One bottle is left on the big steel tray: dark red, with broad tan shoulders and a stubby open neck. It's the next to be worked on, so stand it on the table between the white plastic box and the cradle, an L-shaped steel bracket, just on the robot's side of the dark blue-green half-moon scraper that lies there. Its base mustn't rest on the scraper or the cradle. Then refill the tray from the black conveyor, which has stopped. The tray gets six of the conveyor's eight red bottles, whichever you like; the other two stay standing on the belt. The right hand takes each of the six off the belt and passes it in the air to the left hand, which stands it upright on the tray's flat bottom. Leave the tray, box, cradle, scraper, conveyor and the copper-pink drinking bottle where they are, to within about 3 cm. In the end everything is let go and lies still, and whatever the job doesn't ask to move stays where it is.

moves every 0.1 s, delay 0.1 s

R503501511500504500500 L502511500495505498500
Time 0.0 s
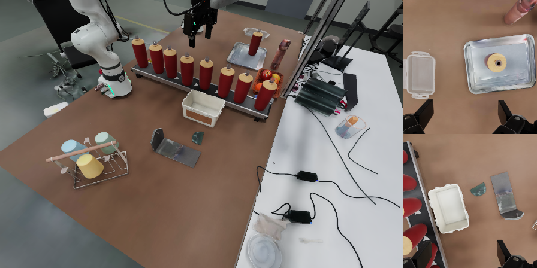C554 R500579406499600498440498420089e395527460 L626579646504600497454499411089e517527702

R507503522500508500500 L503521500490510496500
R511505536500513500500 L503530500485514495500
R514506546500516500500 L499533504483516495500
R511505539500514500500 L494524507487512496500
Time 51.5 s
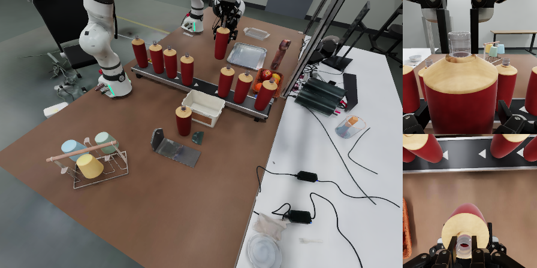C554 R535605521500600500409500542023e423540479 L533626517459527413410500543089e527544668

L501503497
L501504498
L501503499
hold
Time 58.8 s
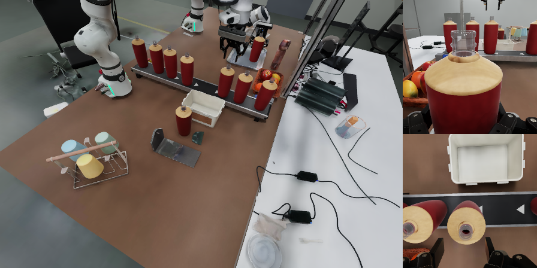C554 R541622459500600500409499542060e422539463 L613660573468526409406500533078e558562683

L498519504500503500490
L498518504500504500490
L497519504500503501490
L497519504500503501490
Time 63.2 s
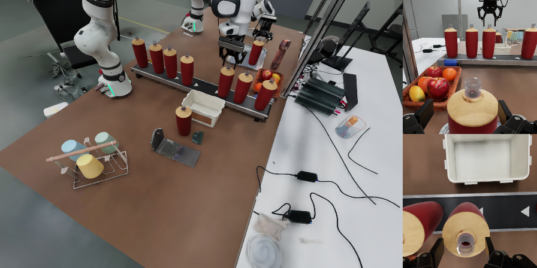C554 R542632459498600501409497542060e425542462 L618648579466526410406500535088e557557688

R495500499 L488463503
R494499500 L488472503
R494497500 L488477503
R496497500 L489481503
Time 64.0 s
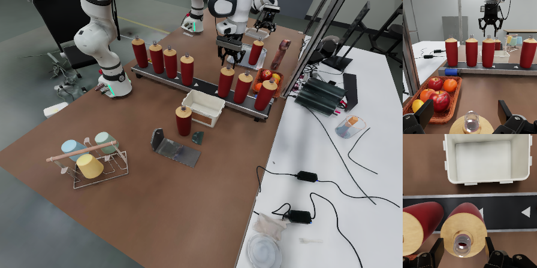C554 R540632459500600500409500542060e422540462 L617634578466526410406500535088e551550689

R503502499 L490487504
R503501500 L490487503
R503501500 L490488503
R503501500 L490491504
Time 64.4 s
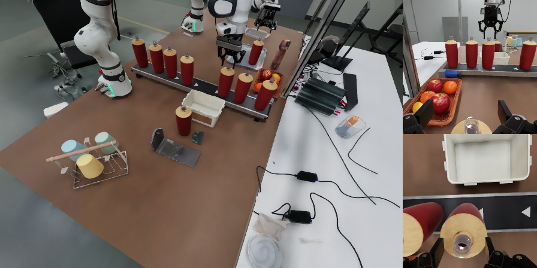C554 R540632458500600500410500543060e422540462 L617631578466526410406500535088e550549690

R503501500 L491493504
R503501500 L491495504
R503501500 L491496504
R503501500 L491496504
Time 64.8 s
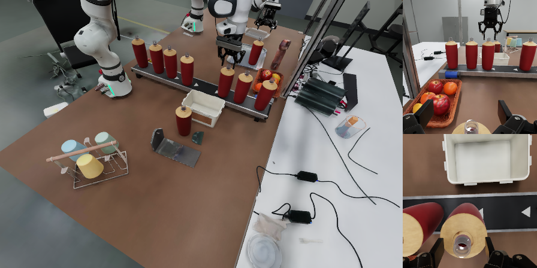C554 R540632458500600500410500543060e422540462 L617630578466526410406500535088e550548690

R503501500 L491496504
R503500500 L492496504
R502499500 L495497503
R502499500 L498498503
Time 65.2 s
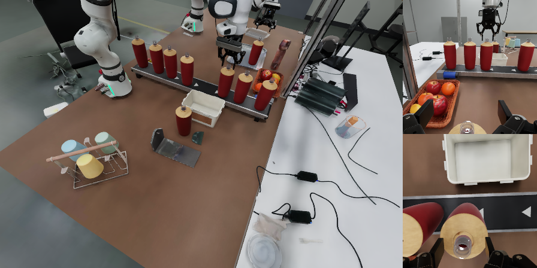C554 R541633458500600501410500543060e423540462 L615629579465526410407499536088e549547690

hold
L502501501
L503501500
L503501500
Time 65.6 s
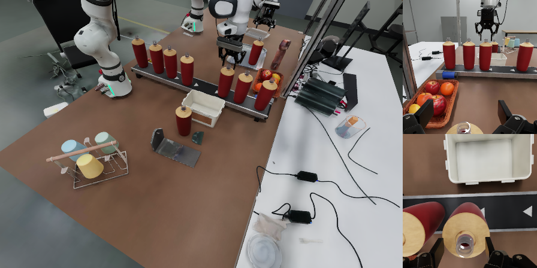C554 R541632458500600501410500543060e423540462 L614629579465526410407499536088e548546691

L502500499
L502500499
L501500498
L501500498
L502500498
L502500498
L502500498
R498500499499499501460 L502500498
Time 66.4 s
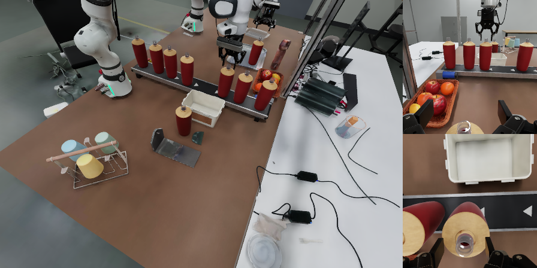C554 R541632459500600501410500543060e423540462 L614629579465526410407499536088e548546691

R499499499499499501460 L502500498
R499499499499499500460 L502500498
R500499499499500500460 L502500498
R500500499499500500472 L502500498
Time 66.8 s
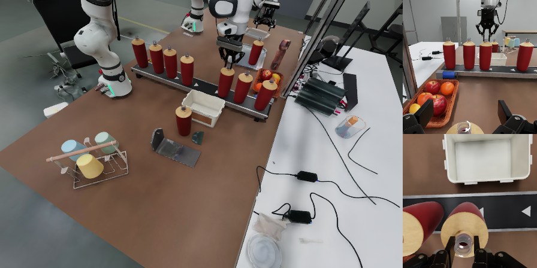C554 R541632459500600501410499543026e423540462 L614629579465526410407499536088e548546691

R500500499499500500477 L502500498
R500500499499500500477 L502500498
R500500499500500500477 L501500499
hold
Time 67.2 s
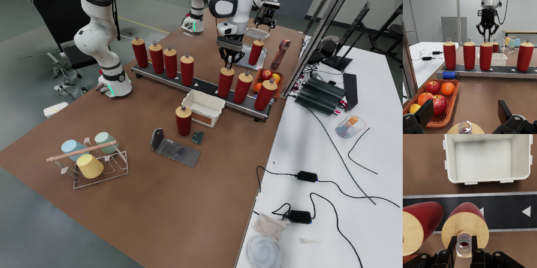C554 R541632459500600500409500542024e423540462 L614629579465526410407500536088e548546691

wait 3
R500487505
R499474512
R499462521
R500452529
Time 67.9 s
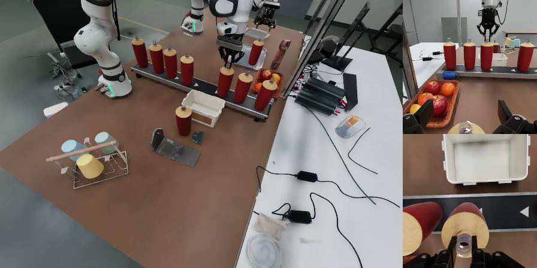C554 R540631459498600501409498542024e423540463 L615629579465526410407500536088e548547690

R499452531
R497454536 L489500495
R495458540 L479499490
R494464538 L473499488
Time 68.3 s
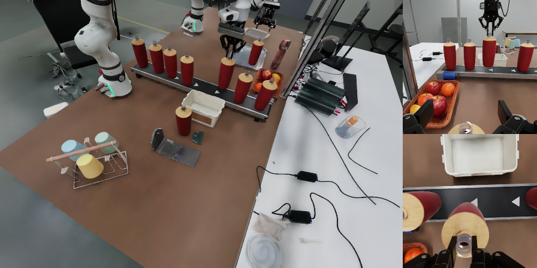C554 R541621468498600501409498542024e422539465 L614629578465525410407500536088e548547690

R494470542 L465500486501501499500
R493474544 L460500486
R493478542 L462499489
R493479544 L459498489503499499500
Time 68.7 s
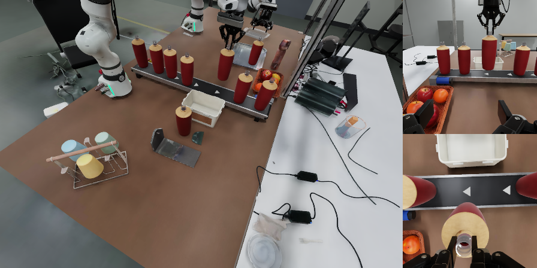C554 R540615480498600501409498542024e421538468 L606629572463523410408500538088e546546688

R493479545 L457498490503499499500
R493480542 L460499492503499499500
R493480544 L459500492503499498500
R493480546 L458500491503500498500
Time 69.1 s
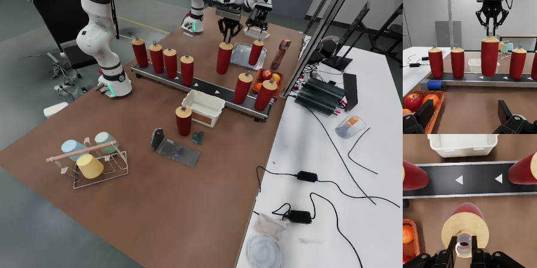C554 R538613493498600501409498542024e421538471 L595628566461523411408499540088e542543687

R494481542 L461500493503500498500
R495481544 L460500492503499498500
R496481546 L459500491503499498500
R497482543 L461500492503499498500
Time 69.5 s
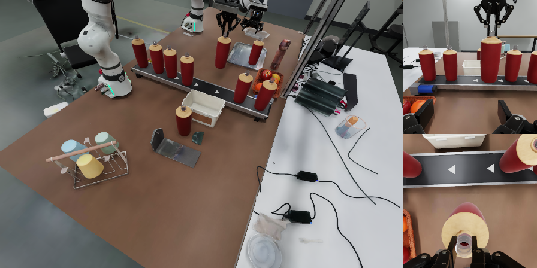C554 R536610505498600500410498543024e421538475 L584627561460523411409499541088e538540686

R498484542 L458500491504500498500
R499486541 L457500490503500498500
R501487533 L463500493503499498500
R502489523 L461500492503499498500
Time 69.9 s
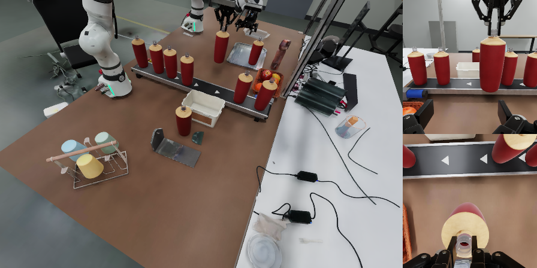C554 R535608516499600500410499543024e422539478 L573627555459523412409499542088e534538685

R503490513 L459500491503499498500
R503491507 L464500494503500498500
R502491505 L462501491503500497500
R502490505 L462501488503499497500
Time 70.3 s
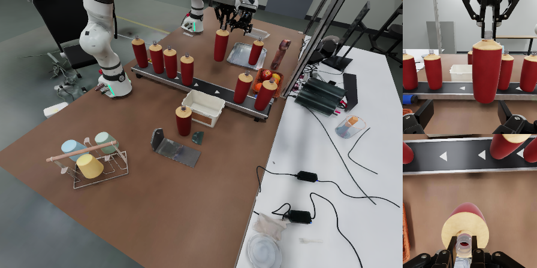C554 R535608519499600500410499543024e423540479 L562626550458522412410499543088e531537683

R501491505 L467501489503499497500
R500494505 L466501485503499498500
R499497504 L466501482503499498500
R499500503 L472501484503498498500
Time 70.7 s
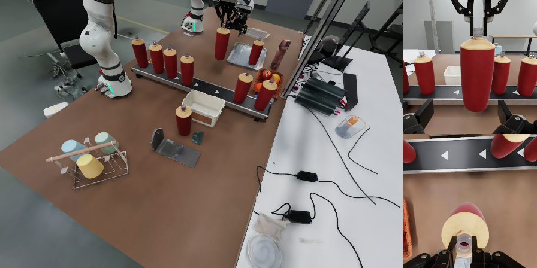C554 R536605520500600500409500542024e423540479 L552626544457523412410499543088e528537681

L473501478503498497500
L475500472502499497500
L480500473502499498500
L482502467
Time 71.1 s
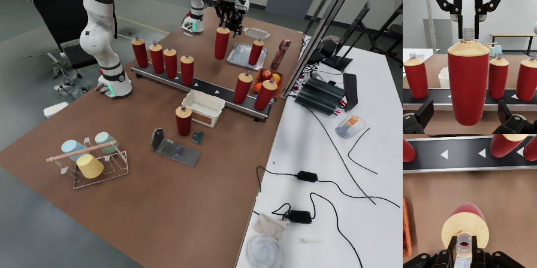C554 R535605521500600500409500542023e423540479 L543625537458524413410499543088e526537679

L485505465
L490506470
L491506471
L493505474
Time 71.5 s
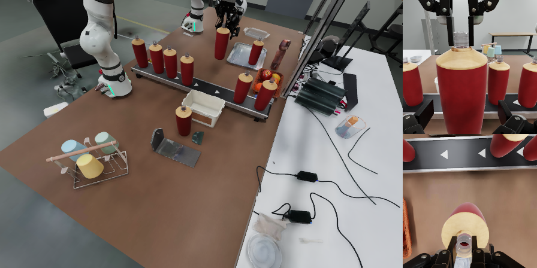C554 R535605521500600500409500542023e423540479 L537625528458525413410500544088e526539674

L494504476
L496503482
L497502484
L498502486
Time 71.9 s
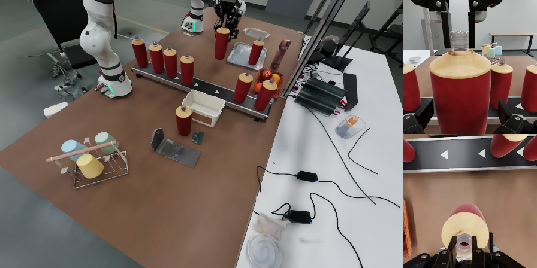C554 R535606521500600500409500542023e423540479 L535626522458524413410500544088e527542671

L498502487
L497502487
L497502488
L497502488
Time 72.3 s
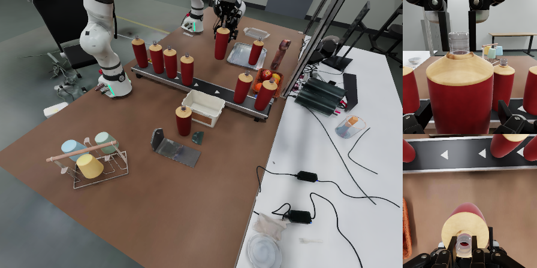C554 R535606521500600500409500542023e423540479 L534626519458524413410501544088e527543669

L498502488
L499502491
L500502494
L501502496
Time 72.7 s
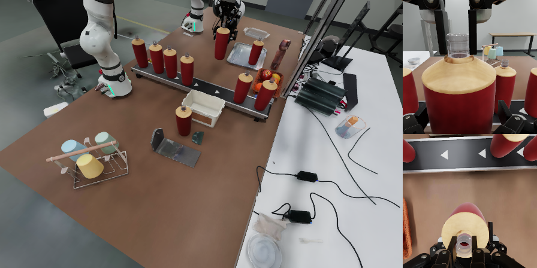C554 R535606521500600500409500542023e423540479 L533626517458524413410501544088e527544668

L501502497
L501502497
L501502498
L500502498
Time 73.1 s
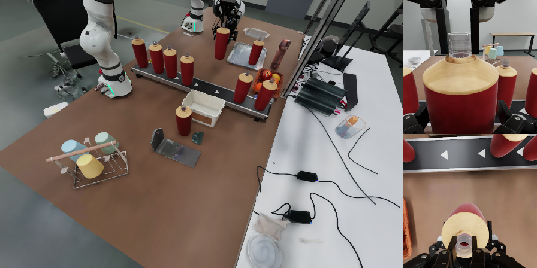C554 R535606521500600500409499543023e423540479 L533626516458525413410500543088e528545667

hold
hold
hold
hold
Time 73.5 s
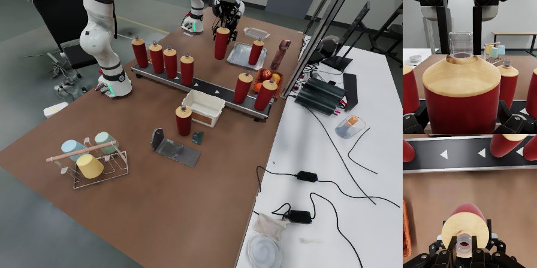C554 R535606521500600501410499543023e423540479 L533626516459526412409499542088e527545667

hold
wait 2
L500500500500500499460
L500500500500500499460
L500500500500500499460
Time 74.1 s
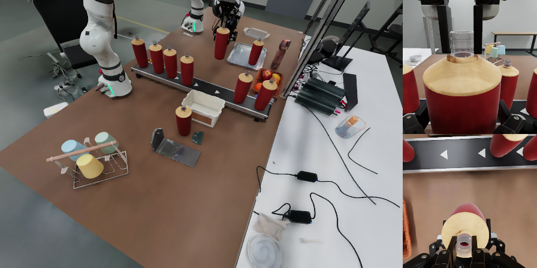C554 R535606521499600501410499543023e423540479 L533626516459526412409499542082e528545667

L499499500500500500460
L499499500500500500460
L499499500500500500460
hold
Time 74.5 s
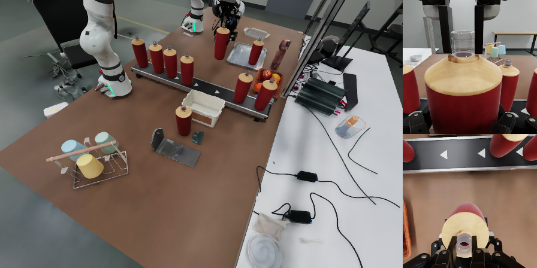C554 R535606521499600501410499543023e423540479 L533627516460526412409499542077e528545667

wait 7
R500500500500500500537
R500500500500500500537
R500500500500500500537
R498501499499500500529 L499498501
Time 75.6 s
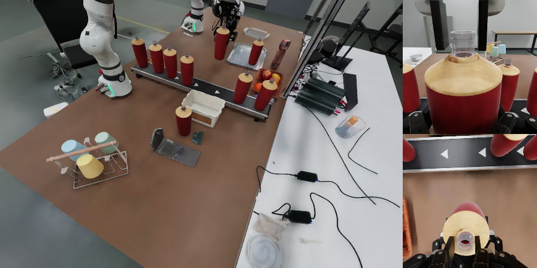C554 R536605521500600501410500543038e423540479 L533627516460527412409499542077e527545667

R498504499499500501516 L501495501
R498507499 L503494501
R498508498 L503494501
R499506498 L503494501
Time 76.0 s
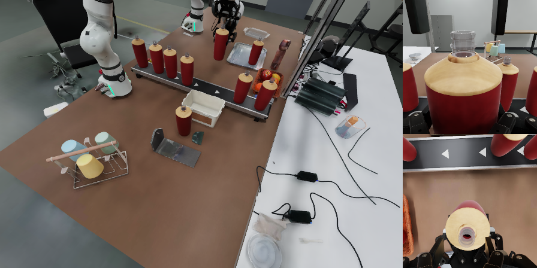C554 R535604521501600501409500542060e422539479 L532628516459527413409499542077e527545666

R500504499 L503494501
R501502499 L503494501
L502495501
L500496501
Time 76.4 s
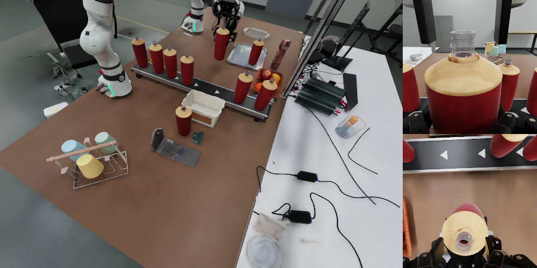C554 R535605521500600500409500543060e422539479 L533627516460527412409499542077e527545667

L499498501
R496497491 L505500514
R490494481 L512501528
R488494479 L514502531
